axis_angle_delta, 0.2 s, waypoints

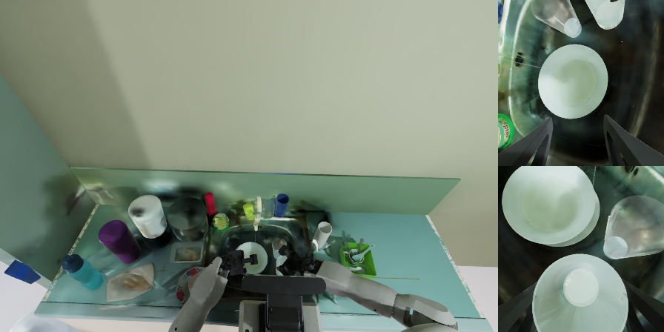R 485 -101 67, 42 48 -77, 75 -66 0, 73. L 459 97 129, 39 -38 -84, -92 -16 -36, 52. Camera -46 69 1305, 70 1 -71, 2 -100 1

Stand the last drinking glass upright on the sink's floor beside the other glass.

right position: -0.2 0.4 -2.0; rotation: 0.39 -0.64 0.67 0.6; gripper: 3.3
left position: -2.6 3.0 -0.2; rotation: 0.87 -0.28 -0.40 5.2; gripper: 4.6
